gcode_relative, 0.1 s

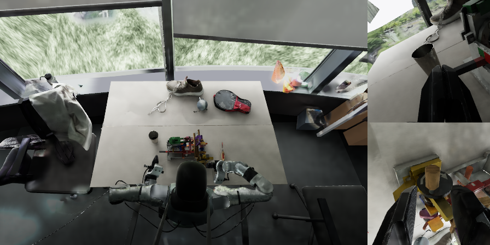R 193 -114 96, 20 51 -84, -11 86 50, 34. L 211 189 119, 100 -4 -9, -8 -89 -45, 0. Camera -92 37 1154, 46 1 -89, 7 -100 2

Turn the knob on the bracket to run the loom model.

T1 G91 G1 X1.1 Y2.1 Z-5.7 A0.0 B0.1 C-0.1 S32.3
